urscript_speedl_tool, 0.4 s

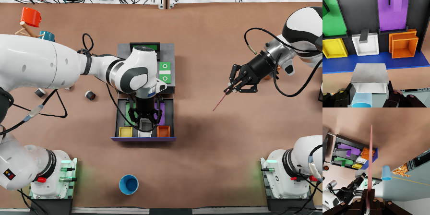R 242 714 336, -68 63 -38, 50 1 -87, 7. L -74 882 242, -2 84 -54, 100 -3 -9, 56. Camera 1033, -1 93 36, 100 1 0

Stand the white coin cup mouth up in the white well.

speedl(in_tool([0.000, 0.000, 0.000, 0.00, 0.00, 0.00]), a=5) # right
rq_move(255) # right
speedl(in_tool([0.026, -0.055, 0.028, 0.00, -0.20, -0.16]), a=5) # left
rq_move(213) # left
